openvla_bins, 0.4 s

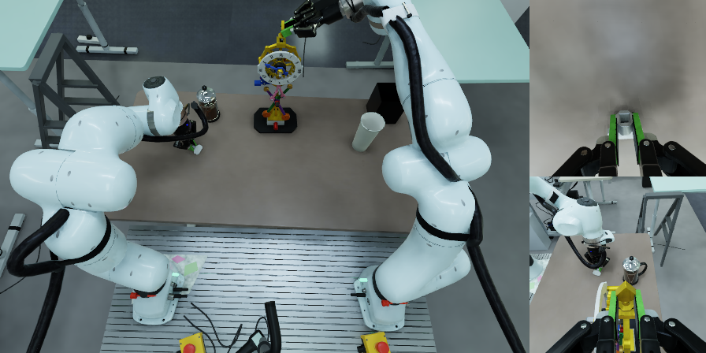R 63 -434 885, -87 21 44, 1 -90 44, 21. L -293 -124 1205, 12 49 86, 39 -83 41, 19. Camera 1050, 1 -44 -90

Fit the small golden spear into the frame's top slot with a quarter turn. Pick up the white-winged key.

128 131 134 128 128 128 1 128 128 128 128 128 128 0
